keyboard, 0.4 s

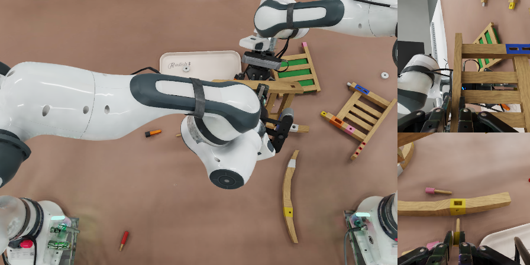R 163 1000 498, -18 70 -69, -97 -2 23, 11. L 159 779 411, 34 47 81, -15 88 -44, 12. Camera 1034, -2 94 35, 100 2 0

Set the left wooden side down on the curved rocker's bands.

R> x11 L> d21 f5 s7 i11 e9 l7 x12
